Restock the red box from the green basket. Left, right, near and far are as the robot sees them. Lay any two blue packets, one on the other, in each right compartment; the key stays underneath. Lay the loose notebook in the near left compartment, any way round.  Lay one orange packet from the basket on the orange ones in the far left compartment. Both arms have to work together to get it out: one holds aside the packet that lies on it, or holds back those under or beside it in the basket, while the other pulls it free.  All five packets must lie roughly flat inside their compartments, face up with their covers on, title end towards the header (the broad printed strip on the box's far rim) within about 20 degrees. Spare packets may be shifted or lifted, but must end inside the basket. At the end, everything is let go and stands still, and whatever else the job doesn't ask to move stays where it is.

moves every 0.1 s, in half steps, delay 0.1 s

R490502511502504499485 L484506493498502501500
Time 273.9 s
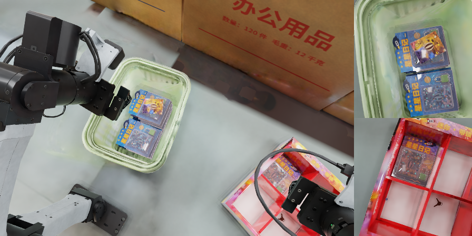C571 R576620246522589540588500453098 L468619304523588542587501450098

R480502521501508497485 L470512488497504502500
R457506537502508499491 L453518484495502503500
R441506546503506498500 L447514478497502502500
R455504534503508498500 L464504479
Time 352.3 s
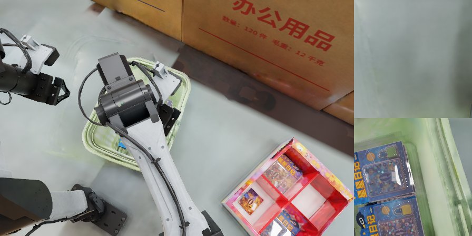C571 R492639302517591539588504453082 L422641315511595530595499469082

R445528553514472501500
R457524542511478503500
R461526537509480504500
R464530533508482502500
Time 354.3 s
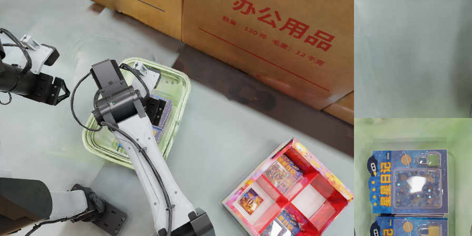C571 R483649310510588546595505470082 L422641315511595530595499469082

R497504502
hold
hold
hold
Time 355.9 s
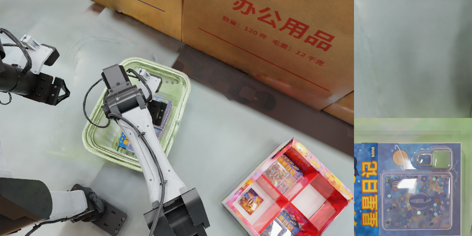C571 R484667314512592538595500470082 L422641315511595530595499469082

R514534515
R515542510
R514540508
R514534508
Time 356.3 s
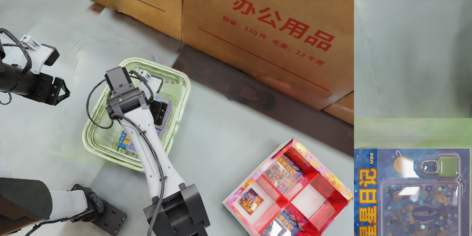C571 R484672315512591539595500470082 L422641315511595530595499469082

R512522509
R512520509
R513520506
R514520504
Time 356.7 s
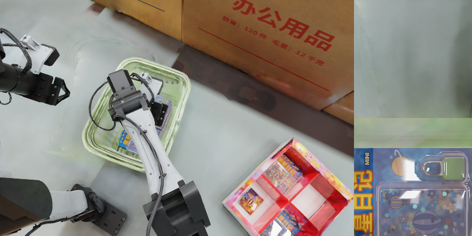C571 R484674316512591540595501470082 L422641315511595530595499469082

R516522500495502499500
R517520497495502499500
R517516497
R515510498
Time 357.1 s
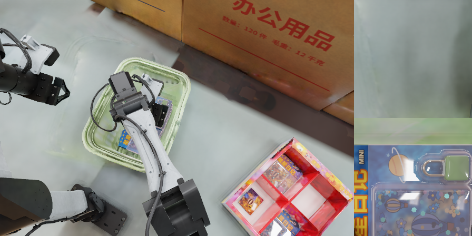C571 R484677316512592538596500470082 L422641315511595530595499469082

R515508498
R514508501
R514508501
R514508501
R513506499
R508506498
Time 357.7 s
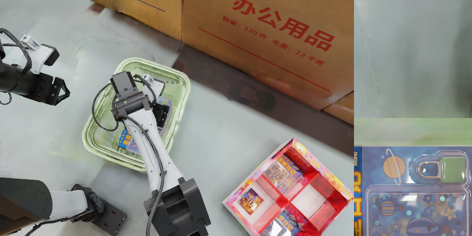C571 R486678316512592538595500470082 L422641315511595530595499469082

R503504498
hold
hold
hold
R499498498500500500474
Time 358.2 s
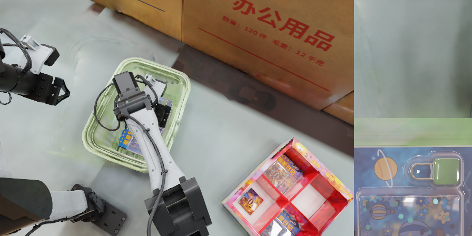C571 R487678316513592537595499469082 L422641315511595530595499469082

R499500498500500500474
R499500498500500500486
R500498500500500500488
R500498500500500500489
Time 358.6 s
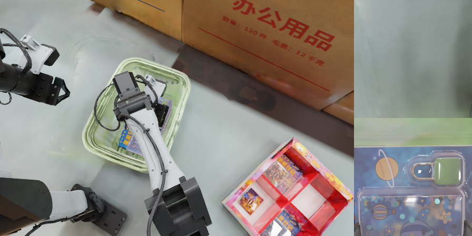C571 R487678316513592537595499469067 L422641315511595530595499469082

R499498498500500500489
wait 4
R503480489496502498490
R508462479492504495490
R506432475495510496490
R504406479502514496490
R500394477508518498490
R499390470512522497490
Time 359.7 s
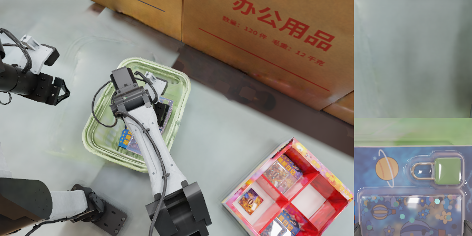C571 R487671313515593534594497467067 L422641315511595530595499469082

R500386461512524497490
R505376458518528499490
R513364455522530501490
R523360452523534503490
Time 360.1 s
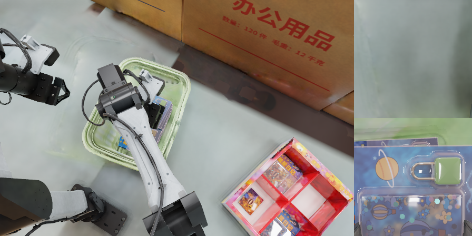C571 R485659307519592534590497457067 L422641315511595530595499469082

R534354447525540506490
R544354441527544510490
R559374435524548514490
R568392434525552515490
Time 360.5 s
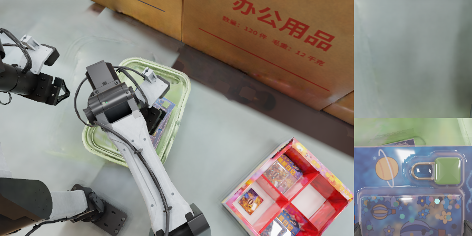C571 R489642300521590539581506442067 L422641315511595530595499469082

R557424450521542511490
R560450453518544510490
R570468454516546511490
R564474462515540510490
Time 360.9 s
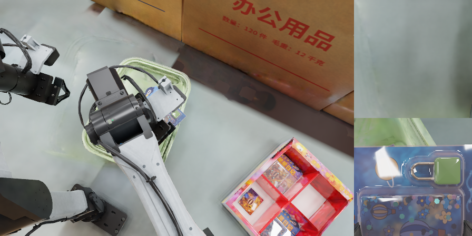C571 R497637290524590537568512428067 L422641315511595530595499469082

R564468462519540512490
R564466462522540513490
R558476461518536510490
R563478458518538510490
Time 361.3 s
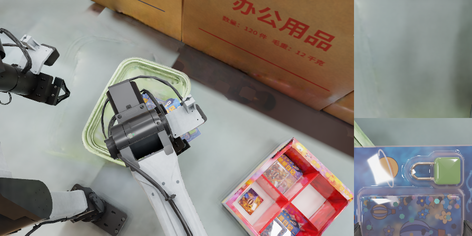C571 R506637282527590534554516417067 L422641315511595530595499469082

R565484457519538512490
R562488459516536511490
R563488458516538511490
R561488457517538513490
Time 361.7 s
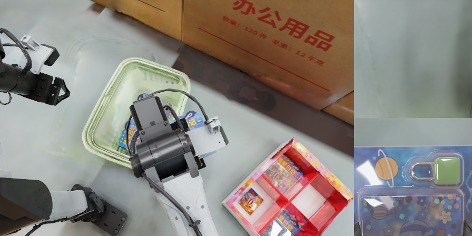C571 R516638275529590533539520410067 L422641315511595530595499469082

R556494458514534512490
R559496454514534512490
R560496453514536512490
R555498456513532511490
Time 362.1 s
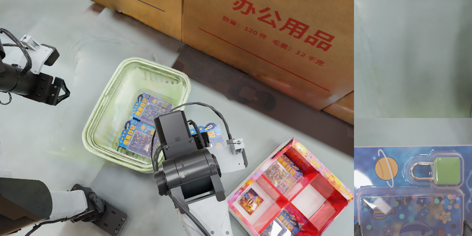C571 R526641267530591530522524405067 L422641315511595530595499469082

R557498455513534511490
R559502454513534511490
R553502457511532510490
R557502455511532510490
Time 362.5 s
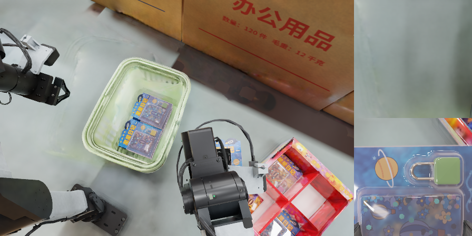C571 R535643258531591526504526404067 L422641315511595530595499469082

R559504454512532512490
R555506456511528510490
R554506454512528509490
R555506456512528509490
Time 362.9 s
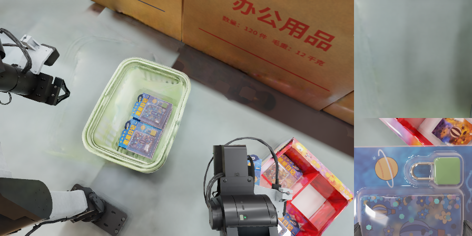C571 R544646251531592523489528405067 L422641315511595530595499469082

R551506461511526507490
R554504459510526508490
R554506459511526507490
R549506464510522506490
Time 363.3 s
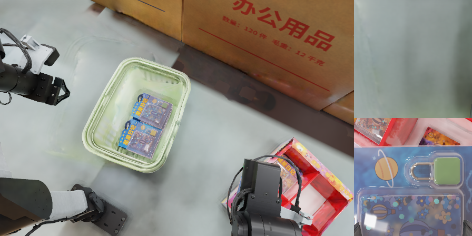C571 R554649243530593520469529410067 L422641315511595530595499469082

R549506462510522506490
R552506462510522506490
R541502471509516504490
R543504470509516504490
